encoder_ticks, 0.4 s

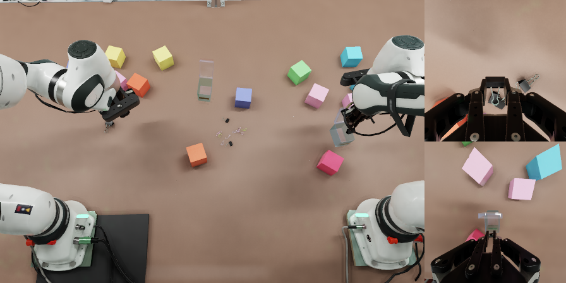R joints -1 -17 14 -162 7 135 -4, 307 -456 126, -17 -3 -98, 19 -98 0, 15. L joints -8 -1 -18 -153 1 152 118, 376 350 96, -1 1 -100, -58 82 1, 29. Camera -95 17 1036, 35 1 -94, 0 -100 -1
2037,1853,2211,209,2128,3584,2001,15,1961,2034,1841,306,2057,3774,3393,29

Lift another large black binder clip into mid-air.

2038,1853,2210,209,2128,3584,2001,0,1961,2040,1841,312,2058,3774,3392,0
